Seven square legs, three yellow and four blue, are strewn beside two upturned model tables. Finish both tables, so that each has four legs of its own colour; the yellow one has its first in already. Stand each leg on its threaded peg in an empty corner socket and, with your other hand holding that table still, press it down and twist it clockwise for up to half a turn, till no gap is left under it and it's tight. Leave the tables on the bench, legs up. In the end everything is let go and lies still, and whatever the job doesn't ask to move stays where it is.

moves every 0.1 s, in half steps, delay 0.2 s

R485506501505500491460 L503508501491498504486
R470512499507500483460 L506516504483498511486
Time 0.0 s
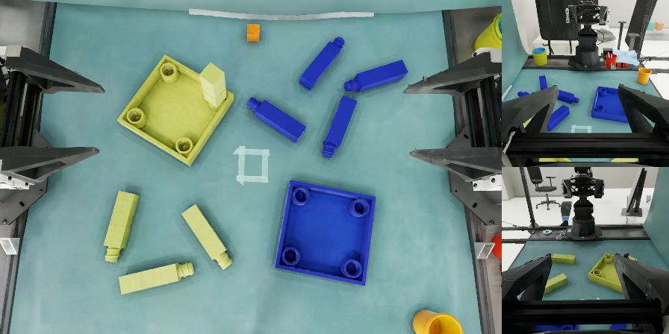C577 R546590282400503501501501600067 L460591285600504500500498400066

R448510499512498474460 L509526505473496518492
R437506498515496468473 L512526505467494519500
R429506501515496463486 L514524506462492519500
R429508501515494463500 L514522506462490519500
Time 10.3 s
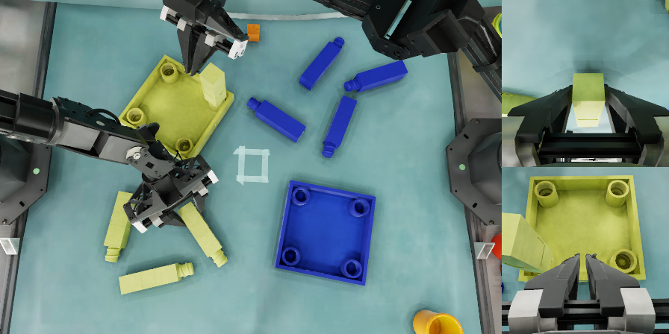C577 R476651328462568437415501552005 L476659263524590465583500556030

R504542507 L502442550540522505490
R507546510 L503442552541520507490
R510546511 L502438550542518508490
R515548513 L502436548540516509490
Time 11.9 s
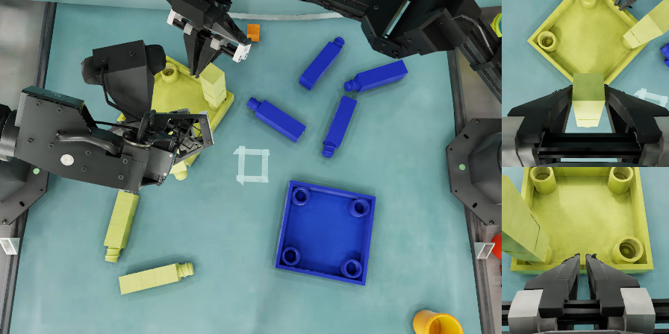C577 R477657330461567437415500552005 L469630295491586550598499519030

R508528503 L504490522520504504490
R506528504 L503492519517504503490
R508530503 L500496518516504505490
R508528503 L499500516516504505490
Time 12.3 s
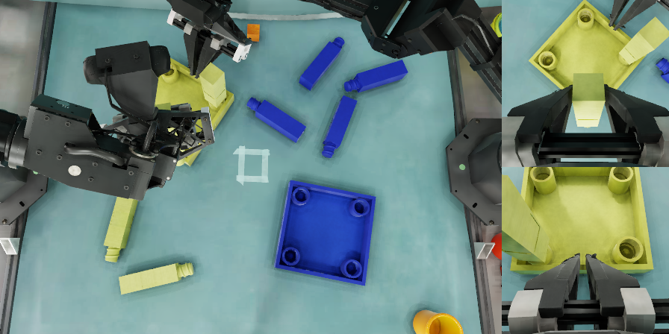C577 R477657330461567437415500552005 L469629299491580559599499517030

R508528503 L500500518516504505490
R506528504 L498500514513504503490
R506528504 L499498507507502501490
R508528503 L502498504
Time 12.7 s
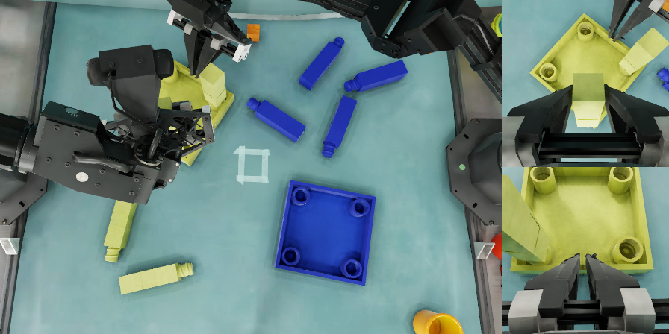C577 R477657330461567437415500552005 L468630301489576564599501515030

R507530501502498495500 L503496501
R507528501 L503496501
R505528502 L503496501
R507528501
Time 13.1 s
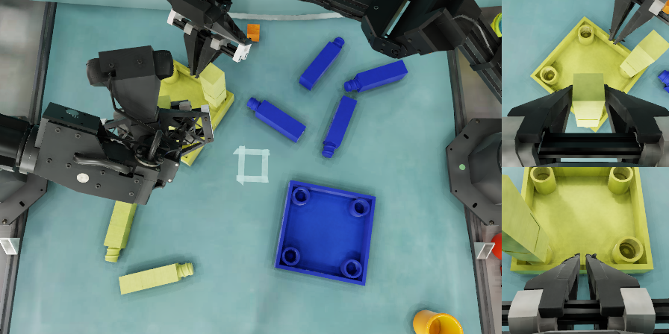C577 R477657330461567436414500552005 L468630301490575565599501515030

R507528501502500495500
R505528502
R508528503
R507526501
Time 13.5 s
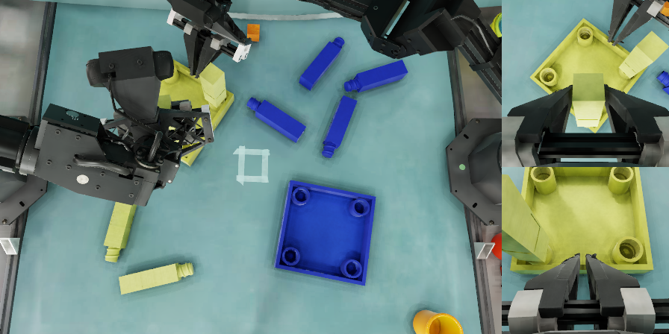C577 R477657330461567436414499552005 L468629302490575566599501514030

R505528502
R507528501502500495500
R507530501501500493500
R507528501502500495500
R508530503501500493500
R507528501502500495500
R505528502502500495500
R505528502502500495500 L509508505502500499490
R507530501501500493500 L516516510504500498490
R505528502502500495500 L516514510
R506528504 L511514508
R508528503502500495500 L506514508
R507528501502500495500 L504510507
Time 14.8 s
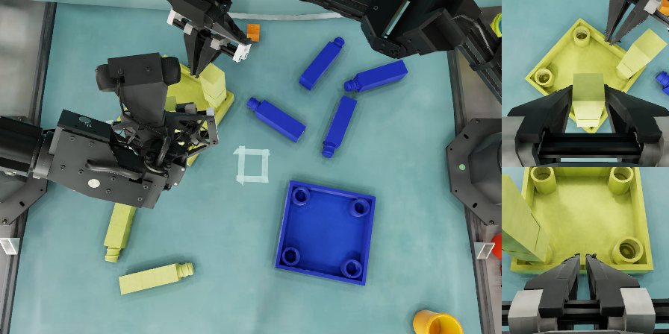C577 R477657330461567436414499552005 L470632302490573567599501514030

R507530501502500495500 L499512507
R507530501502500495500 L498514510
R505526502 L496512511
R507528501501500493500 L495514512
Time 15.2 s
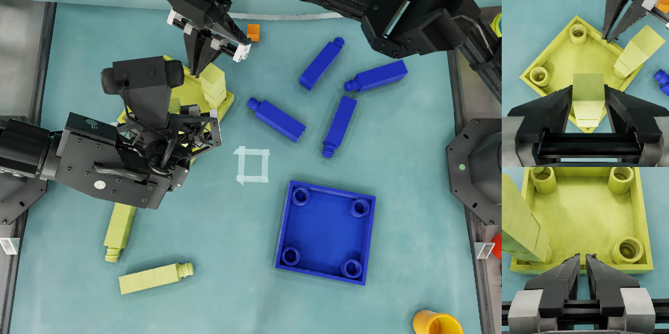C577 R477657330461567436414499552005 L471634302491574567599499513030

R507528501501500493500 L494516514
R507528501502500495500 L492514511
R507528501502500495500 L494510505
R507528501501500493500 L495506503
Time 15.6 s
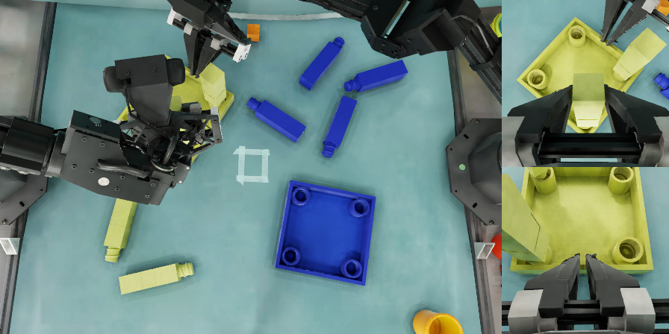C577 R477657330461567436414499552005 L471635304491573568599499514030

R506528504502500495500 L495506503
R507528501502500495500 L495506503
R507528501502500495500 L495506503
R507528501501500493500 L498504501
R505528502502500495500
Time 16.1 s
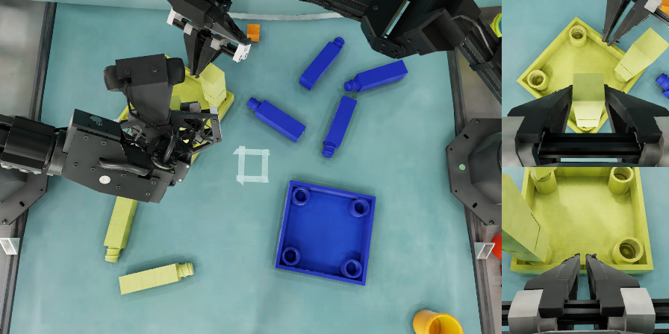C577 R477657330461567436414499552005 L471636304491573567599500514030

R507526501
R507528501502500495500
R507528501502500495500
R506528504502500495500
R507528501502500495500
R506528504502500495500
R507530501501500493500
R507528501501500493500
R507528501502500495500
R506528504502500495500
R507528501501500493500
R507526501502500495500
R507528501502500495500
R507528501501500493500 L500498491512500501490
R508528503501500493500 L500496482524500504490
R507530501501500493500 L505494473531502505490
R505528502502500495500 L506494472535502507490
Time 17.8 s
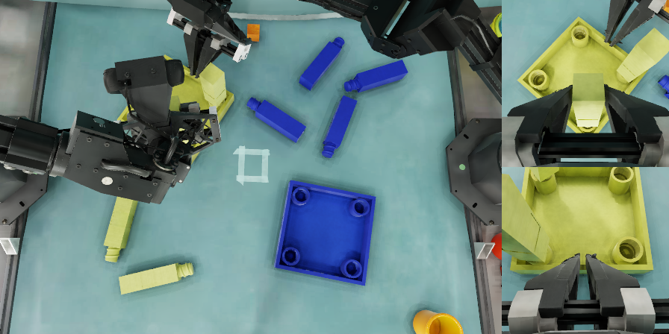C577 R477657330461567436414499551005 L470637303489570571599499516030

R505526502502500495500 L506496481522500505490
R505528502502500495500 L505496482520500504490
R507530501501500493500 L503498483518500505490
R507528501501500493500 L505498482520500504490
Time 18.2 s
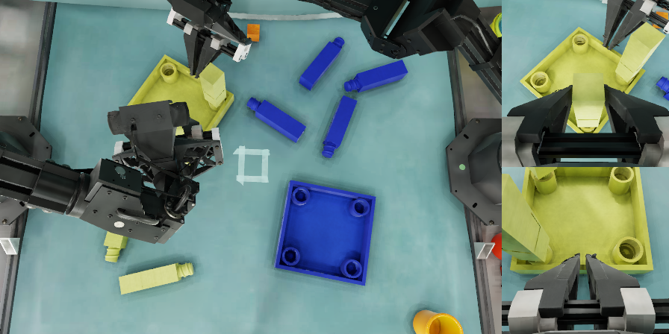C577 R477657330461567436414499551005 L471636299488556582599500515030

R507528501502500495500 L503500487514500502490
R507528501502500495500 L503504492507500501490
R507530501501500493500 L501508497
R507528501501500493500 L501506497
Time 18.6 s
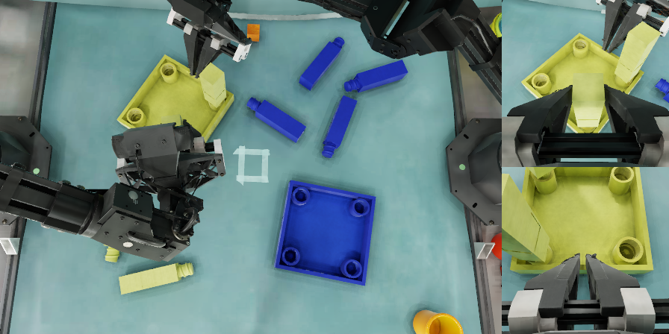C577 R477657330461567436414499551005 L471637297487549586599500514030

R507528501502500495500 L501504497
R507528501502500495500 L501502497494500501523
R507528501501500493500 L501500497488500499523
R507528501501500493500 L502498499476500496516
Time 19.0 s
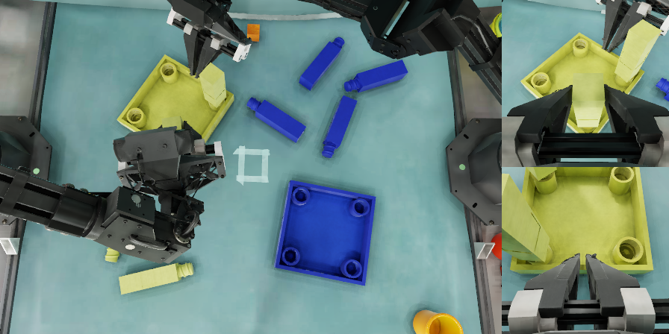C577 R477657330461567436414499551005 L471638297487550586599500515036

R507526501502500495500 L503494501463498494500
R507528501502500495500 L502490504455498491500
R507528501501500493500 L502490504454498489500
R507528501501500493500 L498492501453498490500
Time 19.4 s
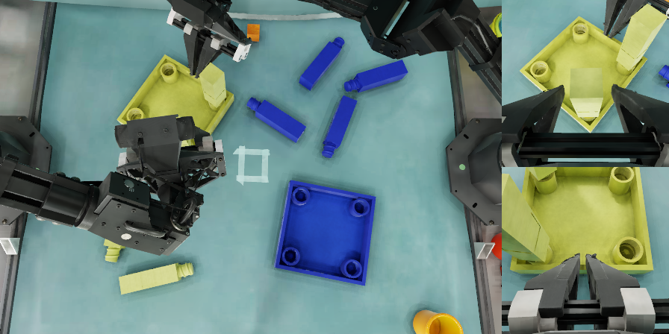C577 R477657330461567436414499551005 L471639296488565575599502515052

R507528501501500493500 L499492498453500490500
R507530501501500493500 L500492500453498490500
R508528503501500493500 L500492500454498489500
R507528501501500493500 L500492500455498491500
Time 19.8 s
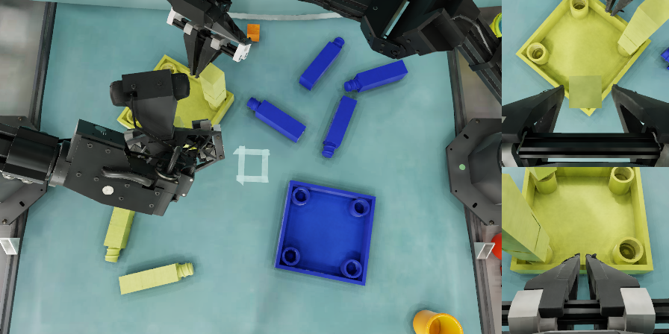C577 R477657330461567436414499551005 L472638296491584553599501515052

R507528501502500495500 L501492497453498490500
R507526501502500495500 L501492497453498490500
R507528501501500493500 L502492499454498489500
R507528501501500493500 L501492497454498489500
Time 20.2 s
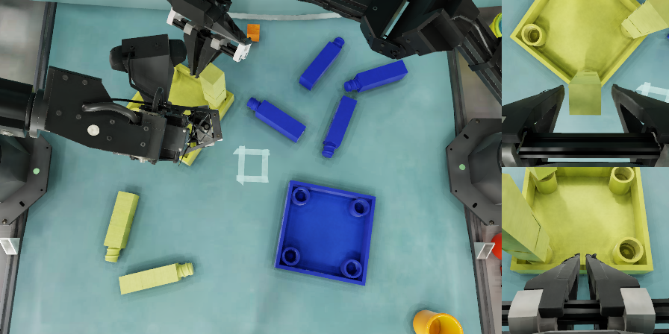C577 R477657330461567436414499551005 L472638296494596527599502515052

R507528501502500495500 L503490496454498489500
R507528501502500495500 L501490497470496493500
R507528501501500493500 L502492499486496494500
R507528501501502493500 L503492496496500496500
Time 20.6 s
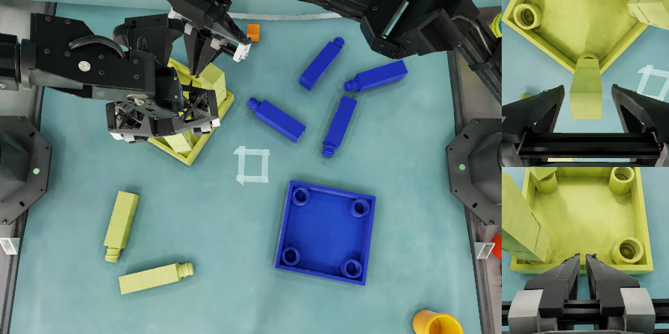C577 R477657330461567436414499551005 L471638296497600502599502516052

R507528501502500495500 L503492496
R507528501502500495500 L503492496
R507530501501500493500 L501492497
R507526501502500495500 L502494499
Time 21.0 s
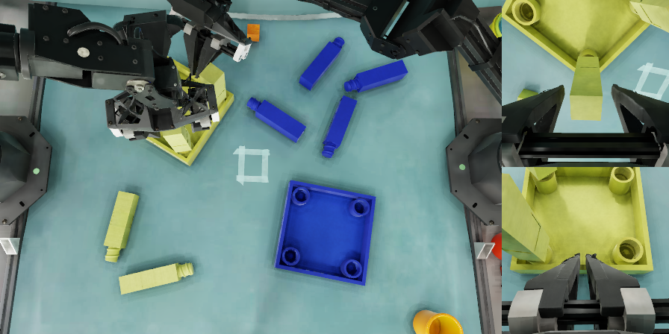C577 R477657330461567436414499551005 L471638296498600501599502517052

R507530501501500493500 L502496499
R507528501501500493500
R507528501502500495500
R507528501502500495500
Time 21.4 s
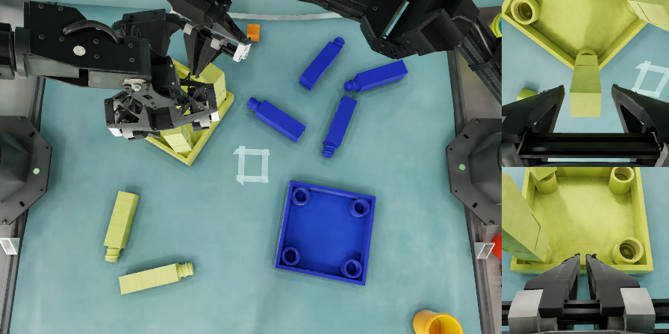C577 R477657330462567436414499551005 L472637296499600500599500516050

R507528501501500493500
R505526502502500495500
R507530501501500493500
R505526502502500495500
R507528501502500495500 L499502498500500500492
R507528501501500493500 L498504496500502500492
R505526502502502495500 L498502496500502500484
R507528501501500493500 L498502496500500500484
R507528501501500493500 L496508496501500502484
R507528501502500495500 L494514496499500503484
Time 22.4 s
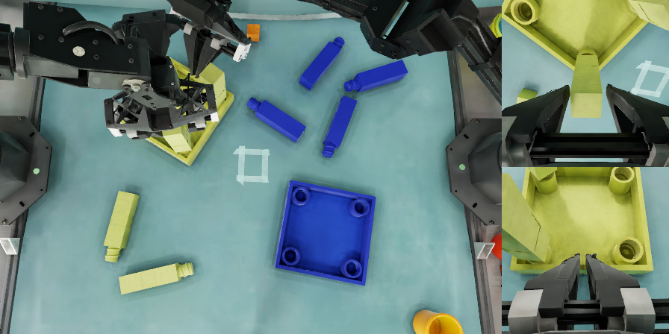C577 R477657330461567436414499551005 L471637295499600500599500516032

R507528501501500493500 L494518496500500504484
R507528501501502493500 L492520497498500505492
R508528503501502493500 L489526496499500507492
R507528501502500495500 L489526496499500507492
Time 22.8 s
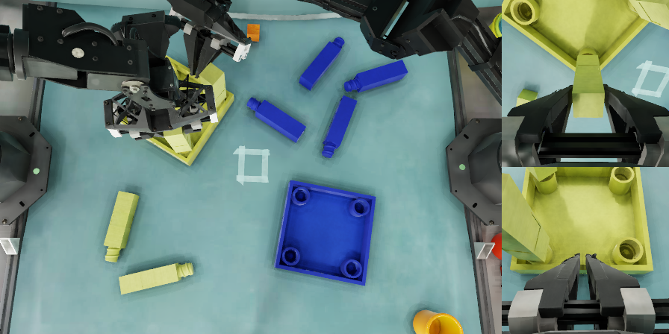C577 R477657330462567436414499551005 L471638295500600501599500515030

R507526501502500495500 L489524496499500507490
R507530501501500493500 L492522497499500507490
R507528501501500493500 L492524497499518507490
R507528501501500493500 L492522497499536507490
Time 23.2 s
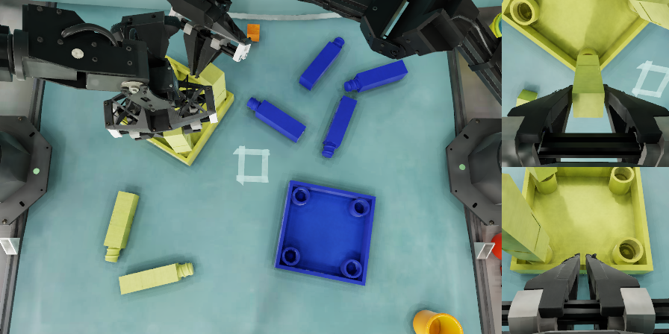C577 R477657330461567436414499551005 L471638295500600501599500515030

R507528501501500493500 L491524495497546508490
R507528501501500493500 L491524495497548508490
R507528501501502493500 L491524495497550508490
R507528501501500493500 L491524495497550508490
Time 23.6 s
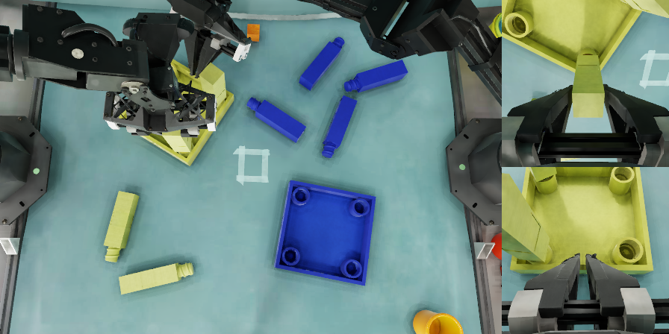C577 R477657330462567436414499551005 L471638296500600501599500489030

R507526501502500495500 L489524496497550508490
R508528503501502493500 L489522496497548508490
R507528501501502493500 L489522496497548508490
R507528501501500493500 L489524496498548510490
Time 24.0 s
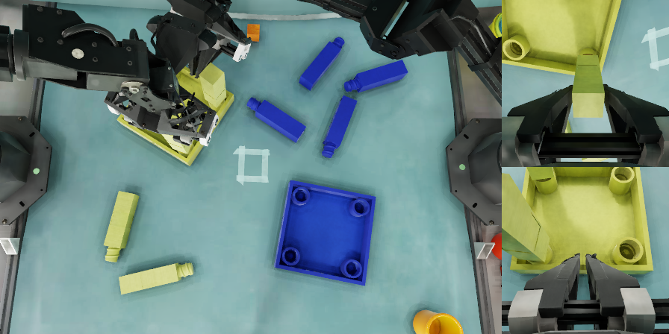C577 R477657330462567436414499551005 L471638296501600501591500458030

R508528503502502495500 L489524496499550507490
R507528501502500495500 L491524495497550508490
R507528501501500493500 L491522495497550508490
R507528501501500493500 L489522496498548510490
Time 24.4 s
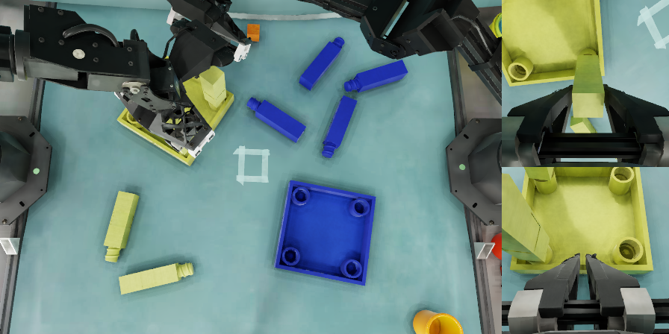C577 R477657330461567436414499551005 L471639296501600501570500429030

R505528502502500495500 L491522495499548507490
R507528501502500495500 L489522496499548507490
R508528503501500493500 L488520495499532507490
R507528501501500493500 L489518496500512509490
